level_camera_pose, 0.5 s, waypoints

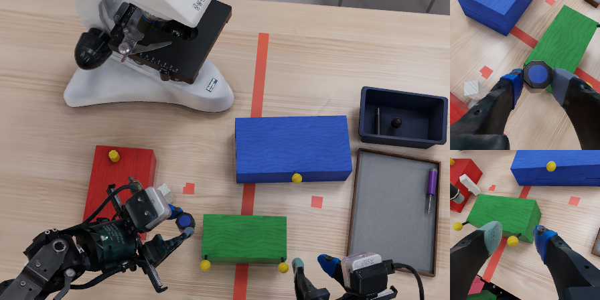R 117 758 119, -40 50 77, 91 30 27, 34. L -61 781 180, 74 56 37, 49 -7 -87, 26. Camera 890, 0 94 35, 100 0 0
R529690280460550577591530527034 L485695295574556537549493413026

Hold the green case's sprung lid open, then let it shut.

R526692278469572562595521523034 L481699292573556539547500412015
